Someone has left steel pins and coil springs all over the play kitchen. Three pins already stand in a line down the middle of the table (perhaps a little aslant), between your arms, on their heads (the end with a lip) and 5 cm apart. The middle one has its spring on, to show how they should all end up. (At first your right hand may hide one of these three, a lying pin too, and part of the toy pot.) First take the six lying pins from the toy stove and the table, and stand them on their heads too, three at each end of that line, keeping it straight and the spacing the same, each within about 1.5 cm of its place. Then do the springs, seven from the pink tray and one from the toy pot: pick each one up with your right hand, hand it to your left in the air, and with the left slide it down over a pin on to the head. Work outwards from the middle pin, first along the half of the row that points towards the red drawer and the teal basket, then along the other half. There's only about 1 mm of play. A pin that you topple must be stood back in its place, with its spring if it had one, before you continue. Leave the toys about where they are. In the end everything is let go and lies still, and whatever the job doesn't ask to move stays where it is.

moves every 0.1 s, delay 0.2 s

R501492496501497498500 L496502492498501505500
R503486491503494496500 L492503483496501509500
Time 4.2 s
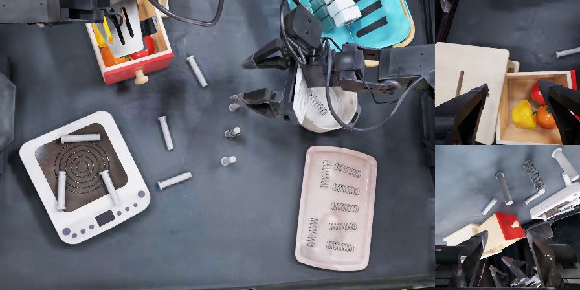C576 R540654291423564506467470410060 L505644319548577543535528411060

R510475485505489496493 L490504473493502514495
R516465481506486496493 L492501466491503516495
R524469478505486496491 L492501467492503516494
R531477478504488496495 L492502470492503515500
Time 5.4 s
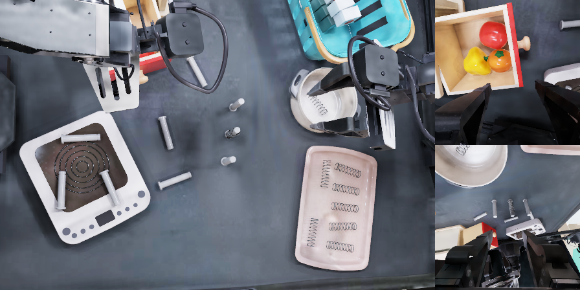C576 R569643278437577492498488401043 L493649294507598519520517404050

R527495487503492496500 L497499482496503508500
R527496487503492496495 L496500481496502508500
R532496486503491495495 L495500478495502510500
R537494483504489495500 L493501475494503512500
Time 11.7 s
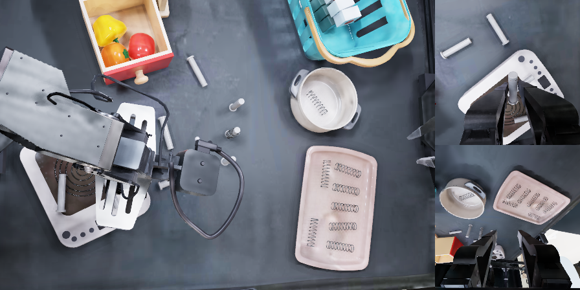C576 R606636264456588484532499405032 L505652251526596487481492402010

L530495476493507477491
L530495476493506477491
L530496476493506477491
L530497475493506477491
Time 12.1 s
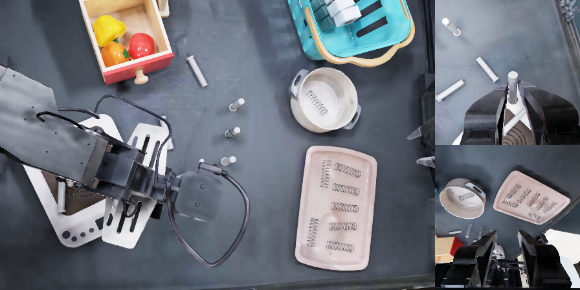C576 R606636264456588484532499405032 L515651243549585479471493405010

L529498475492506477491
L528498476492505477491
L528501477490504478491
L527504476491506478491
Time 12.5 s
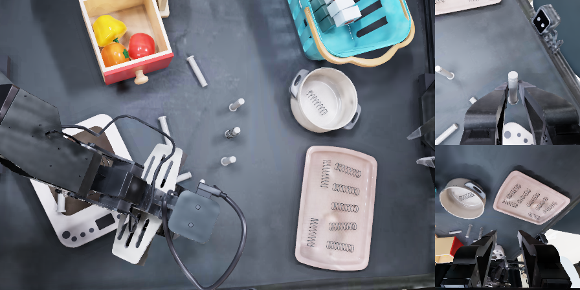C576 R606636264456588484532499405032 L524651235568567470462496407010

L524507478492507478491
L521506481492505479491
L515504486493504484491
L511505489495503489491
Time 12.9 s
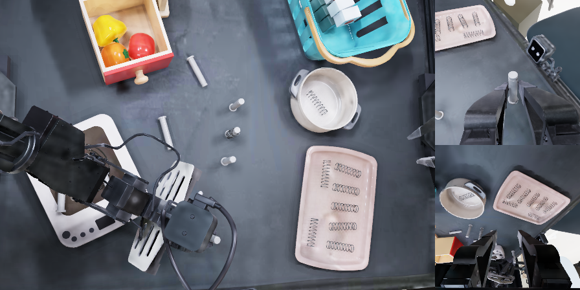C576 R606636264456588484532499405032 L533654229580545460456499410010

L508506493496502492491
L507506494497501493491
L507503495497501494491
L506499496497500495491
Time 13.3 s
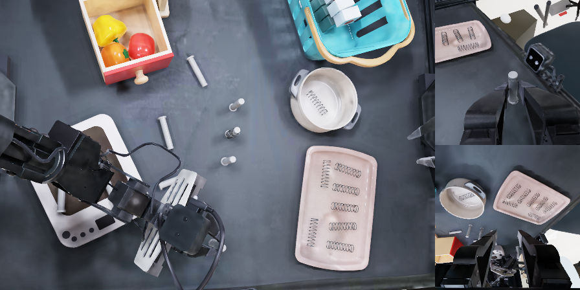C576 R606636264456588484532499405032 L536658226583536457454500411010

L506498497498500496491
L506498497499500497491
L505500497
L506500497
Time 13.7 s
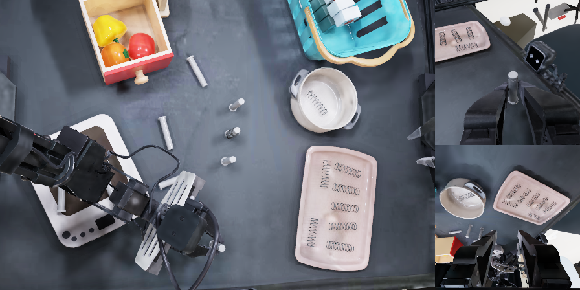C576 R606636264456588484532499405032 L536661226583534456453500412010

L506497497
L506494497
L505492497
L505492497
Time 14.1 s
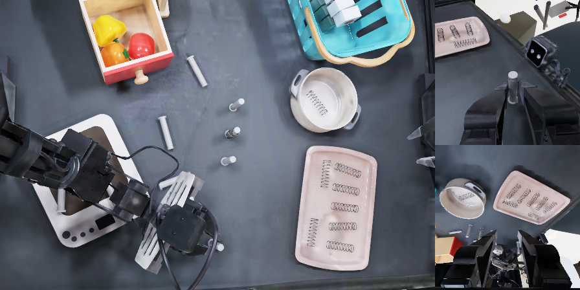C576 R606636264456588484532499405032 L536663226583535456453500412010

L505491497
L506491497
L505493498
L503495499
L502497500
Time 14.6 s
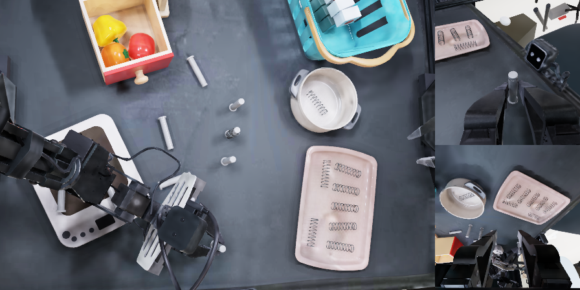C576 R606636264456588484532499405032 L537662225584533456453500412010

L500498500
hold
hold
L501498500
L501498500
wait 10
L498506501
L497511503
L497516502
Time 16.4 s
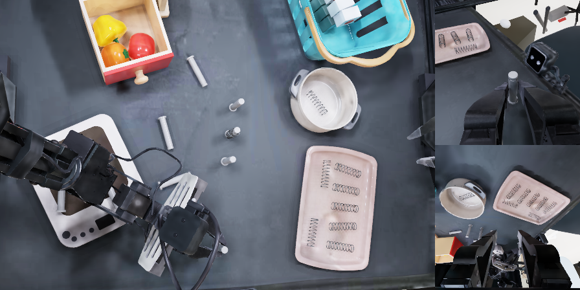C576 R606636264456588484532499405032 L538661225584531456453500412010

L497520503
L496518502
L497515502
L498511502
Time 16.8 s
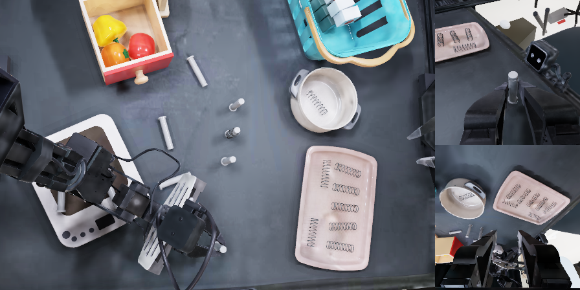C576 R606636264456588484532499405032 L537665225584530455453500412010

L498510502
L498508502501500502525
L497507502501500502525
L498506502501500502519
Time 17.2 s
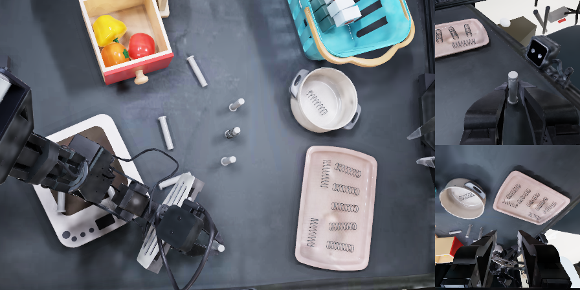C576 R606636264456588484532499405032 L537666225584531456453500412015

L498506502
L498507502
L498505502
L500502502
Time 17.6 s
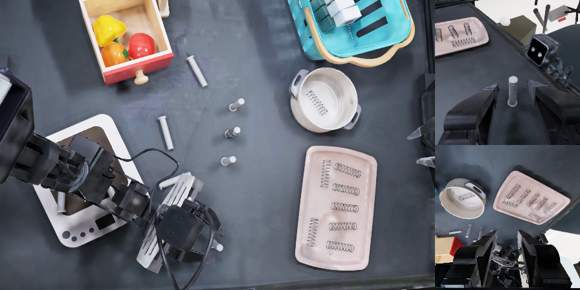C576 R606636264456588484532499405032 L537667225584532456453500412034

L496492502
L495482505
L492471506502501500500
L489467508503501500500
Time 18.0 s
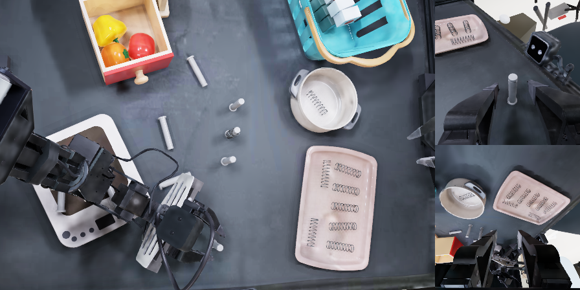C576 R606636264456588484532499405032 L536665225583533456453501412034

L485474510509503504500
L483482511515504508500
L481492512519504511500
L480496512519505512500
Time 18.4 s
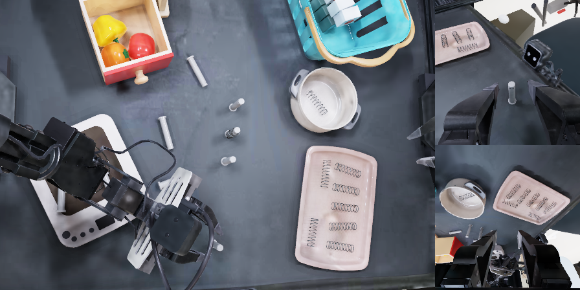C576 R606636264456588484532499405032 L532656228580541457450507414034

L480497509518506512500
L483495508518506512500
L484494507518506512500
L483494506518507512500
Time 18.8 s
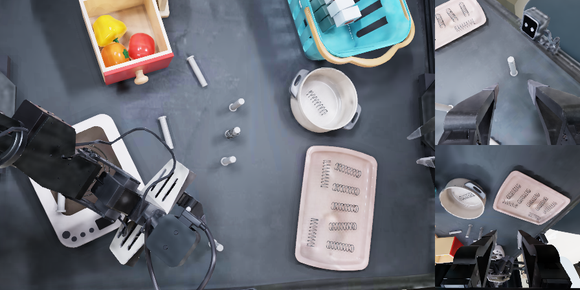C576 R606636264456588484532499405032 L524657233569564465443517420034

L483493505516508513500
L482493505514506514500
L483493504514505514500
L483493504516506513500
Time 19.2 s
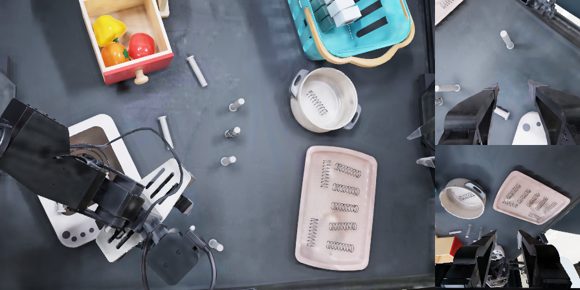C576 R606636264456588484532499405032 L517657237553581476433523429034

L483493505516507513500
L483493506516507514500
L483495506516507515500
L483496506516506515500
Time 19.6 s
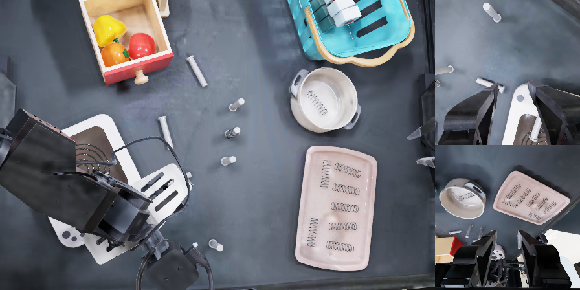C576 R606636264456588484532499405032 L510656240535593490424522439034

L482496506516506515500
L482496507516506515500
L482496507516506516500
L483495507515506516500
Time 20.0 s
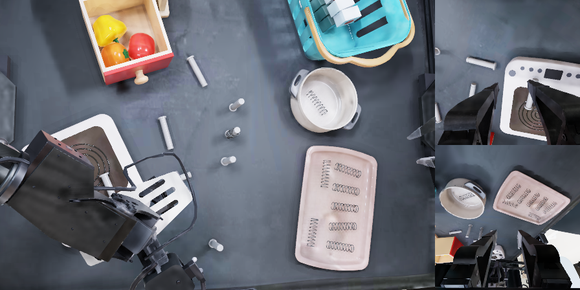C576 R606636264456588484532499405032 L503656244516599507416517448034

L483496506514505514500
L484497506512505513500
L490498502507503508500
L493502501506502506500
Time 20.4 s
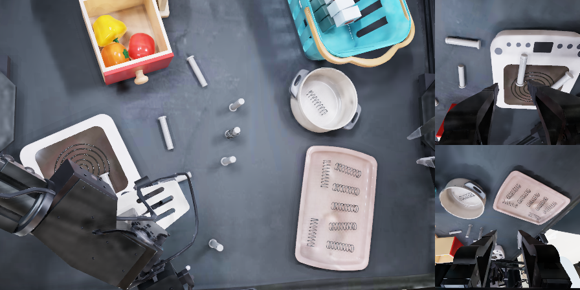C576 R606636264456588484532499405032 L497655247497597523411508455034

L495504500505502505500
L494506499505502505500
L497505498504502504500
L499506497503501503500
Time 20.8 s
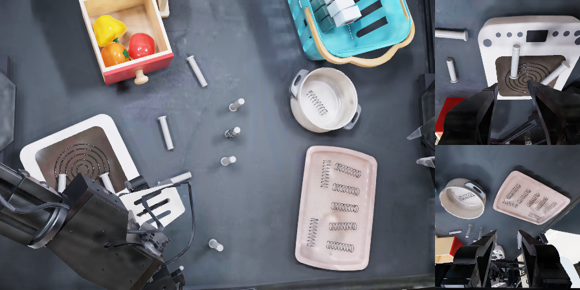C576 R606636264456588484532499405032 L494657249490595529410503457034

L500506497502501503500
L500506497502501503500
L500504497502501502500
L500502497
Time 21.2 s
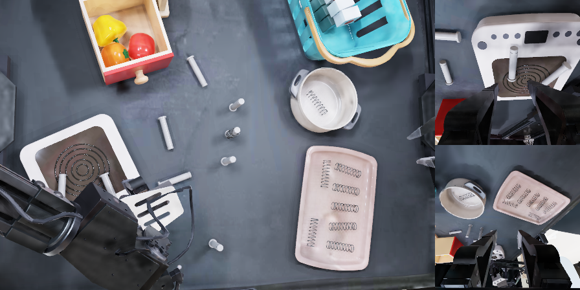C576 R606636264456588484532499405032 L493660249486594532410501457034

L501499496
L501498496
L501499496
L501498496
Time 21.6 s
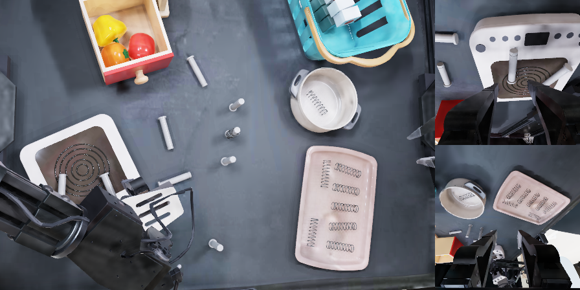C576 R606636264456588484532499405032 L493661249485593533410500457034

L500499497
L500499498
hold
hold
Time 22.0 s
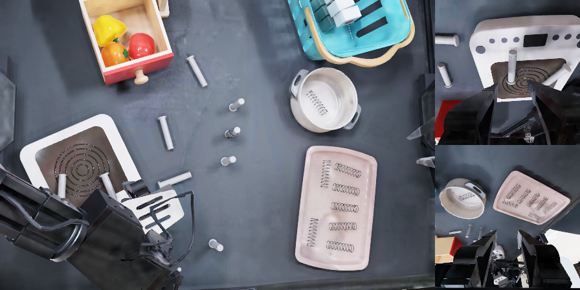C576 R606636264456588484532499405032 L493660248485593533409500458034

hold
L500508497500502500500
L499516494500503500500
L499519496
L499518500
L497516503
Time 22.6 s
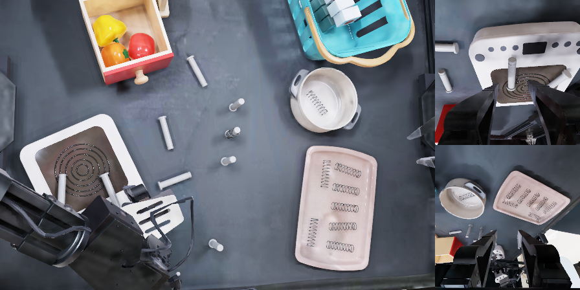C576 R606636264456588484532499405032 L494664246487594533408501460034

L496513504
L495509504
L495507505
L496504504
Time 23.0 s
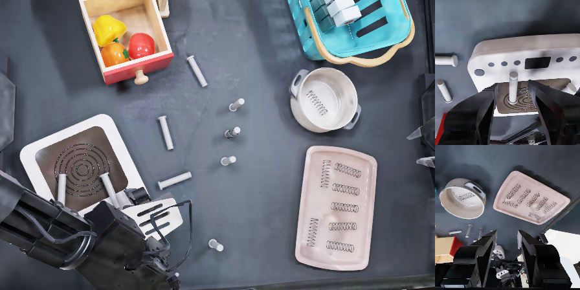C576 R606636264456588484532499405032 L494668246487594533408501460034

L496504504
L496503504501500501467
L496503504501500501467
L497502503500500501480
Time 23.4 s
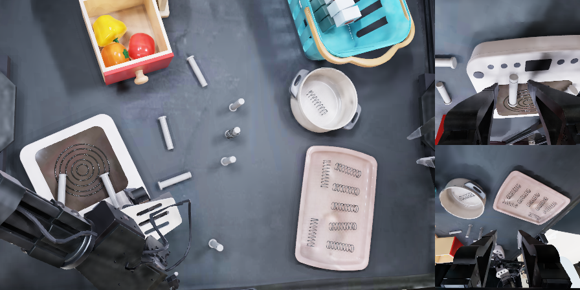C576 R606636264456588484532499405032 L494668246487593533408501461020

L498502503500500501491
L498502502500500500491
L498501501500500500491
L499489502
L500477502499499500491
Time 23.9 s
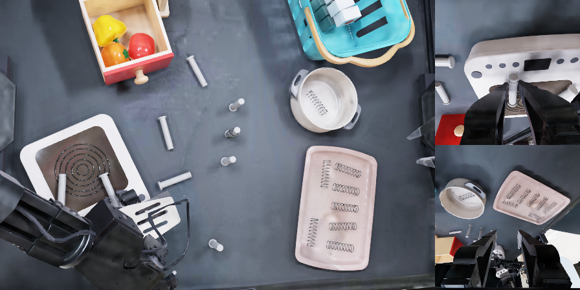C576 R606636264456588484532499405032 L494669246487594533408501461010

L504469500496498496491
L510465496492497493491
L517469494488494489491
L521474494486492486491
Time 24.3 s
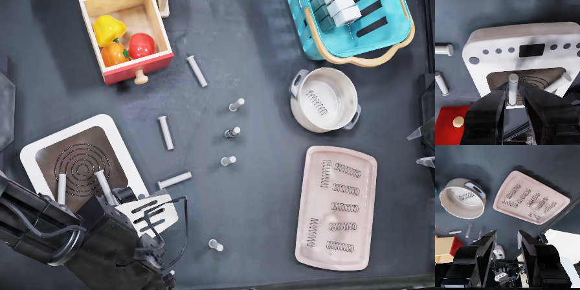C576 R606636264456588484532499405032 L493662247488594531409502459010

L524479493484491484491
L523482493484491483491
L523487493483491483491
L524490494483490483491
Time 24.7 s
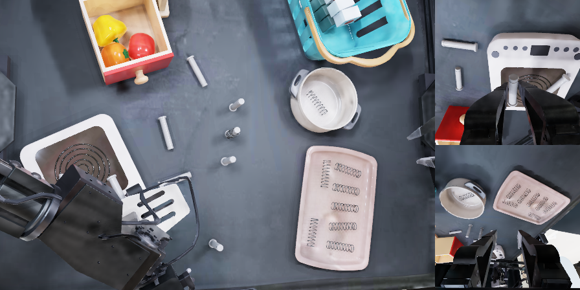C576 R606636264456588484532499405032 L500655245503599515414510450010

L525493495483490483491
L526494494483490484491
L526494493483490484491
L526495494483490483491
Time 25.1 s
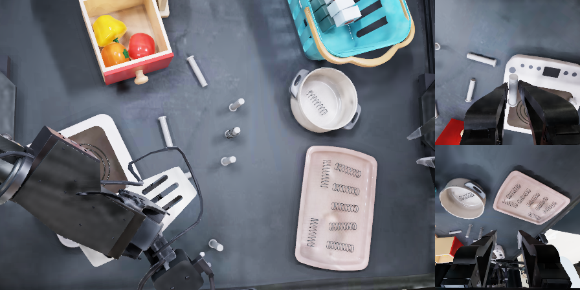C576 R606636264456588484532499405032 L507653243522597498422516439010

L526495494483491483491
L527494494483490483491
L527494495484490483491
L527494495483490483491
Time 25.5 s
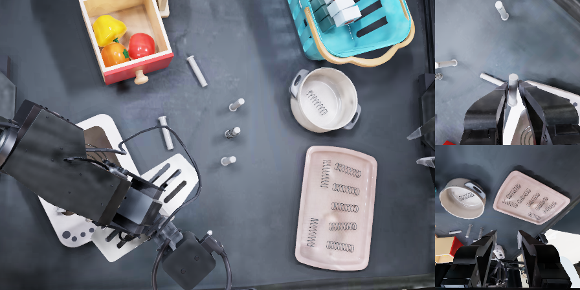C576 R606636264456588484532499405032 L515653241542589484433518428010

L527494494483490483491
L528494496483490483491
L527497496484490483491
L527499497484490483491
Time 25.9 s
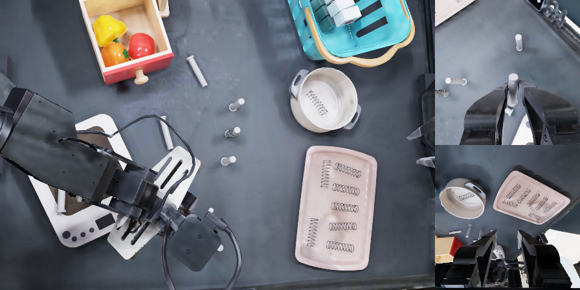C576 R606636264456588484532499405032 L524652238561575473445516418010

L525503498484490484491
L523505496485493483491
L522508497486493483491
L521509498485491484491
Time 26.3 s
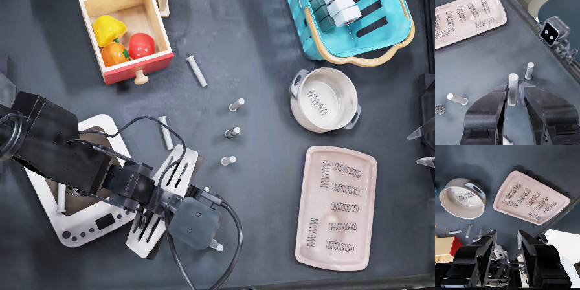C576 R606636264456588484532499405032 L532653237577556469458509410010

L514505499490494489491
L510506499493496492491
L507509498495497494491
L505509497495498495491
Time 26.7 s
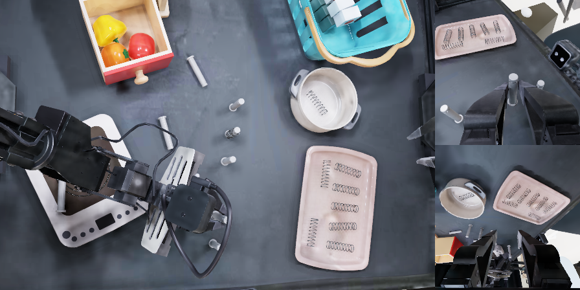C576 R606636264456588484532499405032 L537656237587540470466503406010

L504506498496498496491
L503505499498499497491
L502505499
L502505500
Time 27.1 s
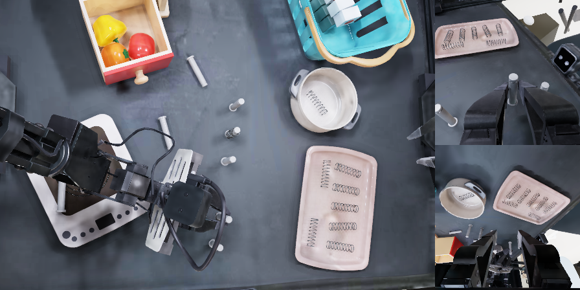C576 R606636264456588484532499405032 L539660237589534470468500405010

L502505498
L502505499499499498491
L502502499
L502498498
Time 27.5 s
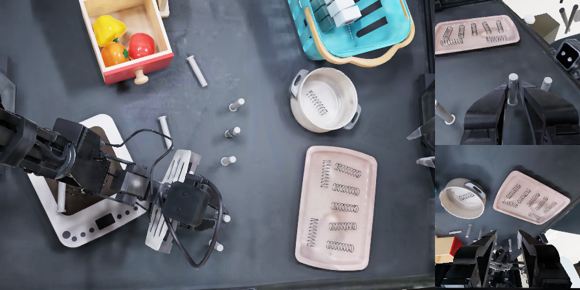C576 R606636264456588484532499405032 L539663237589534471469500405010

L502497499
L502496498
L502496499
L502496499
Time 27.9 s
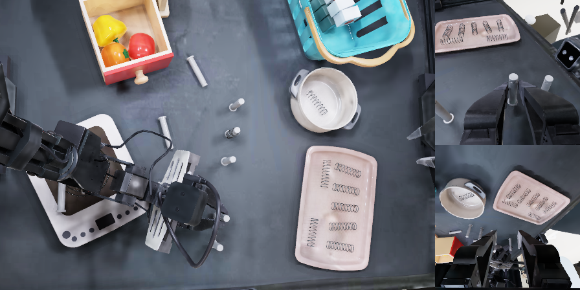C576 R606636264456588484532499405032 L539663237590534471469500405010

L502497498
L501498498
L501498499
L501499499
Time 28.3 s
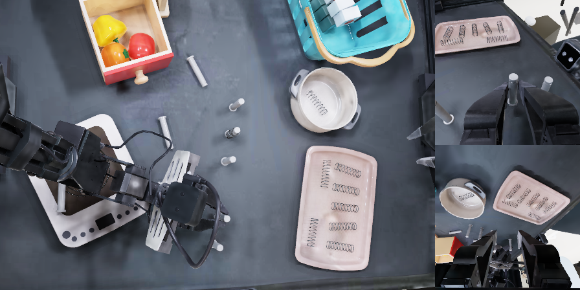C576 R606636264456588484532499405032 L539663237590533471469500405010

hold
L501499499
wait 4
L500504501
L499510501
L499512500
L499512501
L499510499
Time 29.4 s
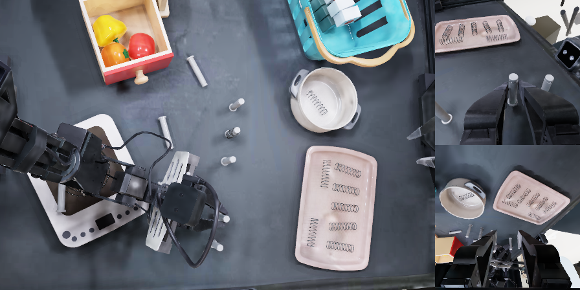C576 R606636264456588484532499405032 L539666237590533471469501405010

L500507500
L500504499
hold
L499502500500501501525
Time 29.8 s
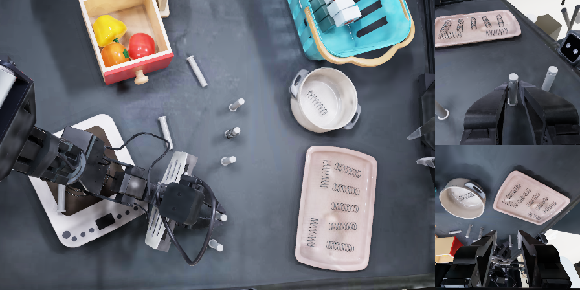C576 R606636264456588484532499405032 L539668237590532471470501405010

L499502501500501501525
L499502501500500501519
hold
L500502502
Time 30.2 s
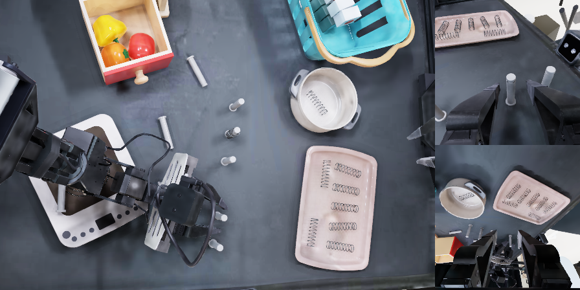C576 R606636264456588484532499405032 L539668236590532470468501405033

L500502502
hold
L497490503
L494480503500499501500
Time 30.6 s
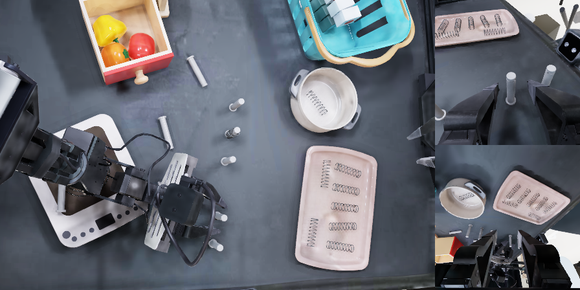C576 R606636264456588484532499405032 L539669236590532470469500405034

L491471504498499502500
L489469506497499503500
L489478507497497510500
L491487509497496517500
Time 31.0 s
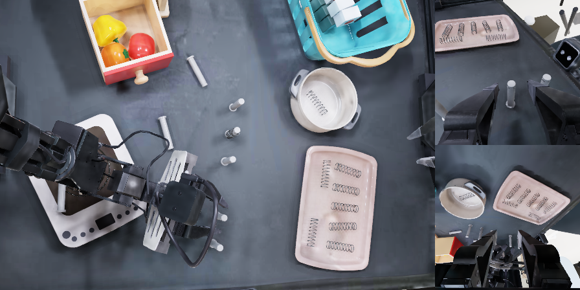C576 R606636264456588484532499405032 L537661237589534470470497405034

L492495511497494521500
L495497511498494522500
L497498509499494521500
L498498509499494521500
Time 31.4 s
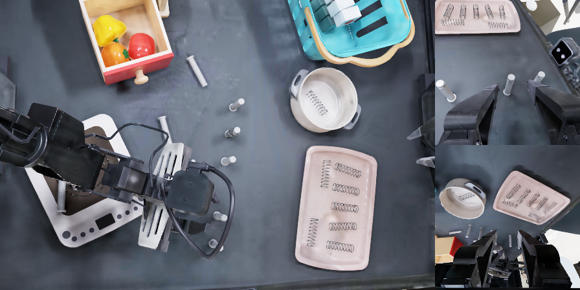C576 R606636264456588484532499405032 L533659240580554473477486404034

L498497509499494521500
L498497509500494520500
L498497508500494520500
L499496508498493521500
